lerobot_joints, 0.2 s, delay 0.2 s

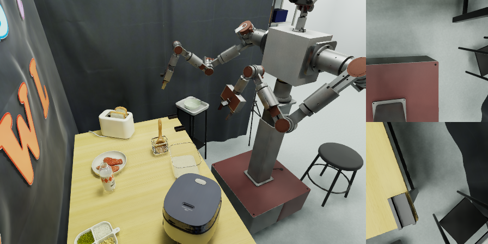R joints 137 -59 -86 -78 17 105 10, 587 -609 273, 36 -17 -92, -42 -91 0, 84. L joints -121 -108 161 -102 -14 110 -83, 410 -33 294, 25 -24 -94, 0 -97 25, 84. Torso joints 140. Base. Camera 1115 900 1010, -35 -75 -56, -91 42 0
{"right_j1.pos": 136.6, "right_j2.pos": -59.3, "right_j3.pos": -85.6, "right_j4.pos": -78.4, "right_j5.pos": 16.8, "right_j6.pos": 105.2, "right_j7.pos": 9.9, "right_grip.pos": 100, "left_j1.pos": -120.8, "left_j2.pos": -107.8, "left_j3.pos": 160.7, "left_j4.pos": -102.2, "left_j5.pos": -14.4, "left_j6.pos": 109.9, "left_j7.pos": -82.5, "left_grip.pos": 100, "t1.pos": 140.0, "forward.pos": 0.0, "left.pos": 0.0, "turn_left.pos": 0.0}

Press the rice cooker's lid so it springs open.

{"right_j1.pos": 136.6, "right_j2.pos": -59.3, "right_j3.pos": -85.6, "right_j4.pos": -78.4, "right_j5.pos": 16.8, "right_j6.pos": 105.2, "right_j7.pos": 9.9, "right_grip.pos": 100, "left_j1.pos": -120.8, "left_j2.pos": -107.8, "left_j3.pos": 160.7, "left_j4.pos": -102.2, "left_j5.pos": -14.4, "left_j6.pos": 109.9, "left_j7.pos": -82.5, "left_grip.pos": 100, "t1.pos": 140.0, "forward.pos": 18.5, "left.pos": 7.1, "turn_left.pos": 0.9}
